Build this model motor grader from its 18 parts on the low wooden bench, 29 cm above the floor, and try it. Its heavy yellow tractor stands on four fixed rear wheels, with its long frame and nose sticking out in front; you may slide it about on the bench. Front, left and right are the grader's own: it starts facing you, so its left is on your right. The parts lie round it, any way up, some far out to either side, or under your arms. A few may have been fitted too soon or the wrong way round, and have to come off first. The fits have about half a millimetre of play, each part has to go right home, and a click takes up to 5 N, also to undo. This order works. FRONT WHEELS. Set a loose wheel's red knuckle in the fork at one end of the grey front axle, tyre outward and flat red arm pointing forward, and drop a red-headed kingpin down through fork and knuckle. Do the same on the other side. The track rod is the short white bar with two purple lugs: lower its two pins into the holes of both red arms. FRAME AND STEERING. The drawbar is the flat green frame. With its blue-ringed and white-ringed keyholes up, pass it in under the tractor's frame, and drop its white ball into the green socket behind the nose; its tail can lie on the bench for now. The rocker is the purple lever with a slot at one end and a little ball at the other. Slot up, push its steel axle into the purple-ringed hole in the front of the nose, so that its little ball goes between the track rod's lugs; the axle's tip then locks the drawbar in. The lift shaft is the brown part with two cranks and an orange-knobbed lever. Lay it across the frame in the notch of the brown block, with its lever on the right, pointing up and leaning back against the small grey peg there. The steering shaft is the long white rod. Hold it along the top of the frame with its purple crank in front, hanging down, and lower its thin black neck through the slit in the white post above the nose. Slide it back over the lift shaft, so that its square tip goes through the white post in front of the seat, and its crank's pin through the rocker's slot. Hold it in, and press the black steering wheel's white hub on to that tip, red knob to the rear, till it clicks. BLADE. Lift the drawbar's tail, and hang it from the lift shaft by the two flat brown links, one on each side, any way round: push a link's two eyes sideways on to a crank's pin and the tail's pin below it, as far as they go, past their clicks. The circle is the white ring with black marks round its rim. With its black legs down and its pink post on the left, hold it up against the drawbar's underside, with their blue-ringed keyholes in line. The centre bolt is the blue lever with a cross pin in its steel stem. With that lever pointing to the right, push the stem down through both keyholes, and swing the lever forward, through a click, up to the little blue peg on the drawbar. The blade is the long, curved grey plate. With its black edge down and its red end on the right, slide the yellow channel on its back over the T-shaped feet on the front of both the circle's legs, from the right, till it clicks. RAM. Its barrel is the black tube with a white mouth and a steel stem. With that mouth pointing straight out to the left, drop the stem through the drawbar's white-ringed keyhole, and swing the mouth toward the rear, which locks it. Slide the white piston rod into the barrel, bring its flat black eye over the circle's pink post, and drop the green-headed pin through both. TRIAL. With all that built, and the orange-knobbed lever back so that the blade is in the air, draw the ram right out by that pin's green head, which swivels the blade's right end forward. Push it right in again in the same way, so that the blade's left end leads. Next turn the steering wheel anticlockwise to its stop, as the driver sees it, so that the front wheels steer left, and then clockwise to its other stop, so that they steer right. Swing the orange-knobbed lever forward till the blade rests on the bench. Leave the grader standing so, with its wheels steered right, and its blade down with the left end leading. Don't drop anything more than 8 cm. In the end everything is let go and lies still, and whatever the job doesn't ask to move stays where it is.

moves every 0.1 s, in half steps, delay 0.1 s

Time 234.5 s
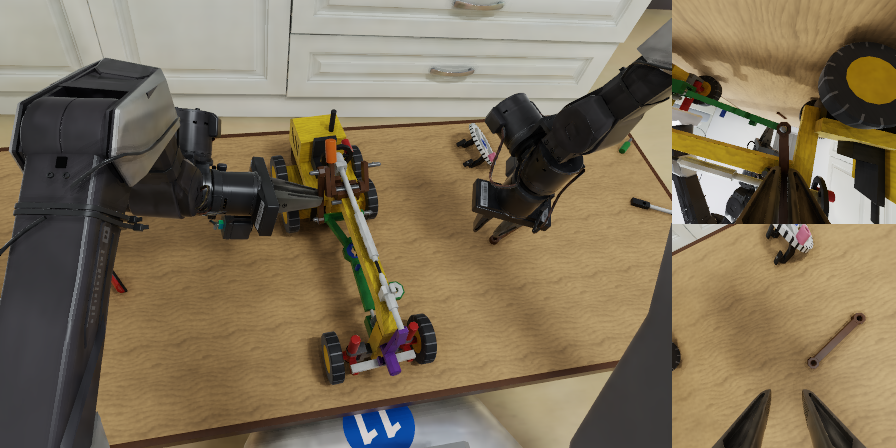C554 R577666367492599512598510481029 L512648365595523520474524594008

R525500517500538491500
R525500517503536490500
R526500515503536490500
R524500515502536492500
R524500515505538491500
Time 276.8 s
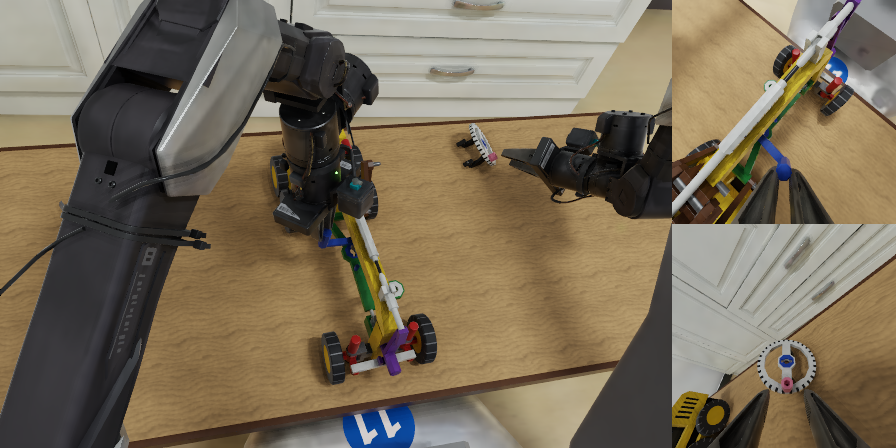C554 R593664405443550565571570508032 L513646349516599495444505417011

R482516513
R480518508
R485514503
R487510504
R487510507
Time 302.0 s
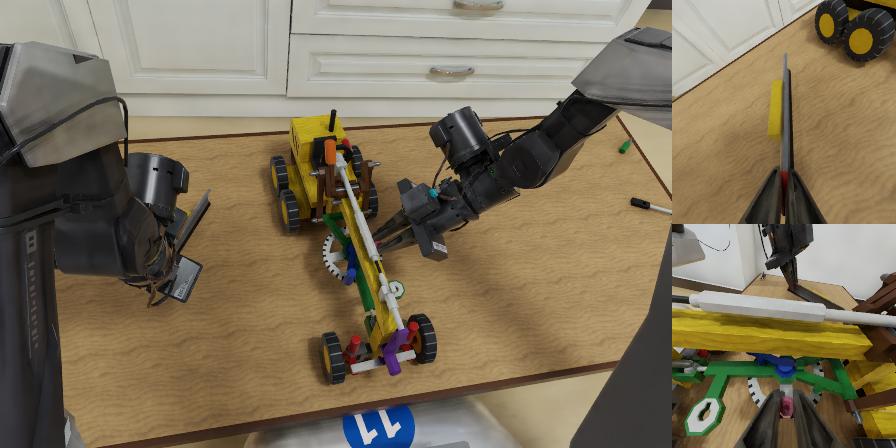C554 R532659353430570490473487595013 L461661341491590542591525466006

L531488489496538507495
L532486490496538507495
L531486489499538506495
L531486489499540506495
L530486486498540508495
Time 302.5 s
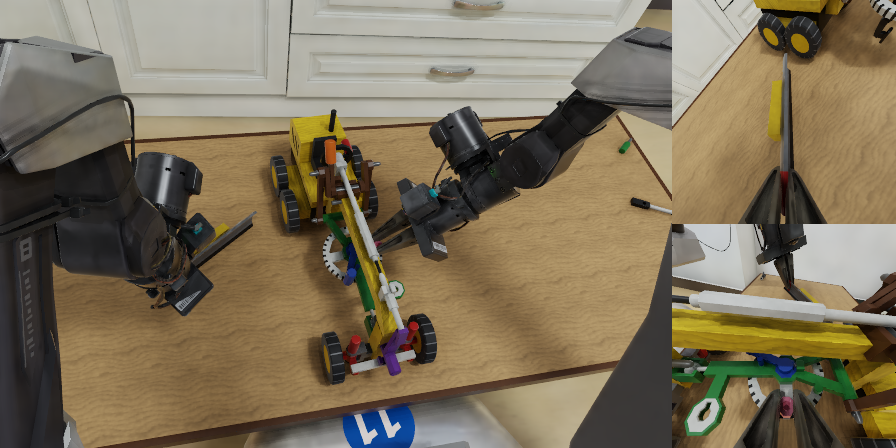C554 R532659353430570490473487595013 L467659339498591541572530437006

L531486489499538506495
L531486487501538507495
L528486485501540507495
L529486483501540507495
L528488485501538507495
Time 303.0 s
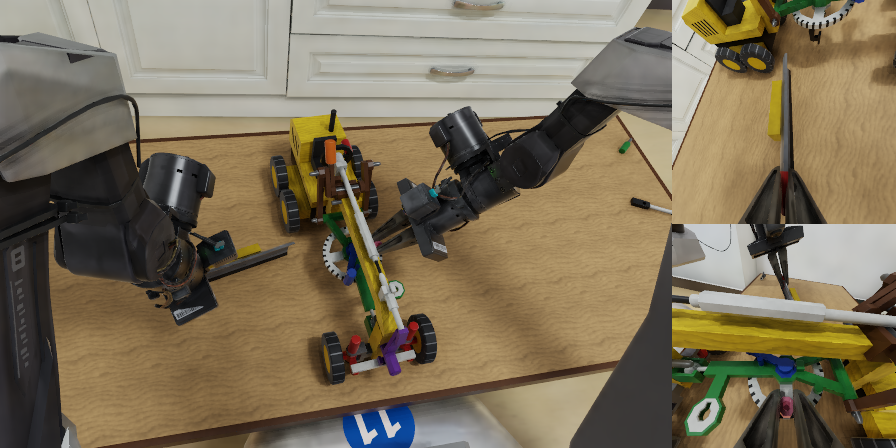C554 R532659353430570490473487595013 L473657336504592540543534416006

L530488486500538504495
L530490486500540504495
L530490486503540504495
L531490487503540504495
L531496487504540502495
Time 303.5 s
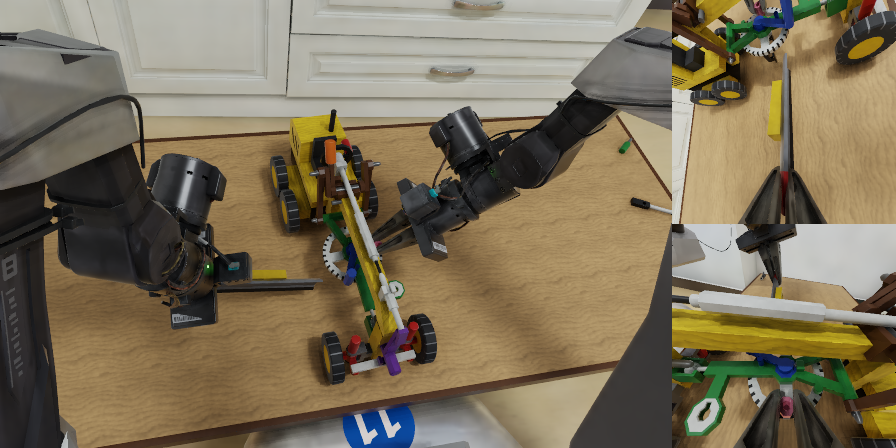C554 R532659353430570490473487595013 L479655334512592537510536407006

L533498488504538500495
L534514495505532494495
L539526502506530488495
L525544513501504480495
L510554521492480476495
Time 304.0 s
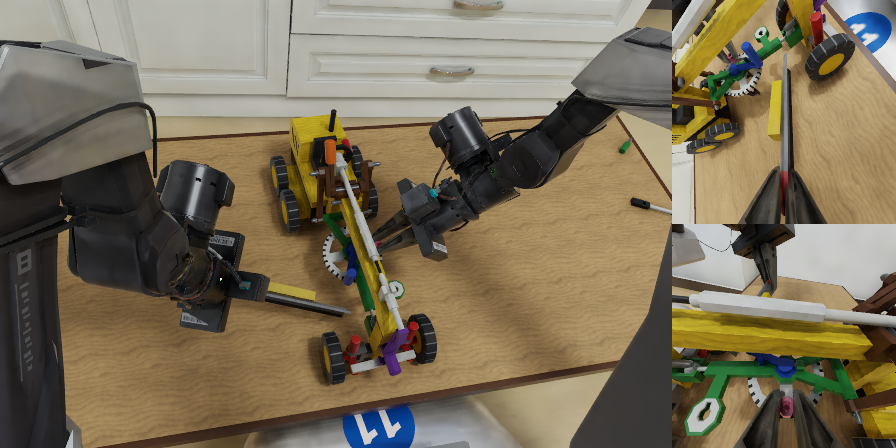C554 R532659353430570490473487595013 L487656334528588538486543411006

L498558521490470475495
L494556521491470478495
L498550517490472479495
L503544515491476482495
L507536513495482484495
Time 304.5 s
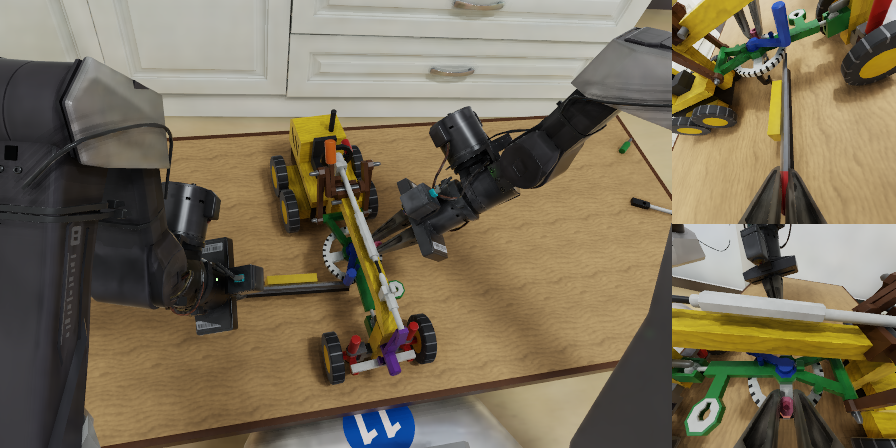C554 R532659353430570490473487595013 L488667339537584540516537408006

L504524506496490491495
L507514504497494496495
L513506505
L519504507499498497495
L522504505
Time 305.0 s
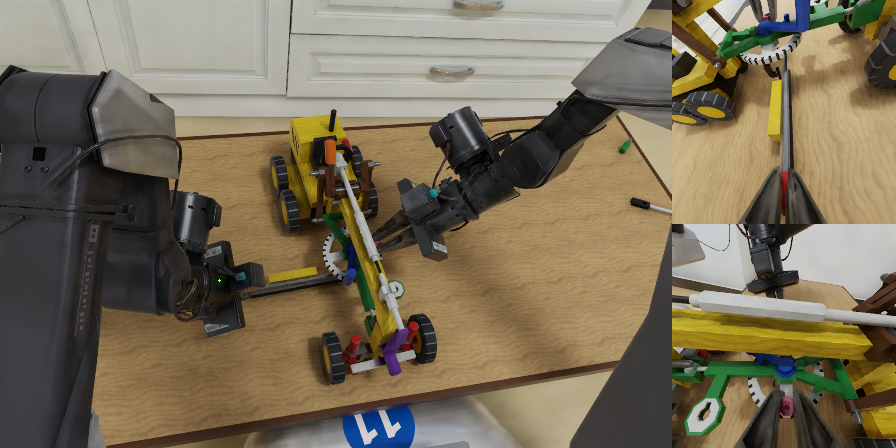C554 R532659353430570490473487595013 L489672341539582541525534409006

L521504506499498497495
L521504504
L517502502499498497495
L511500501
L507500499
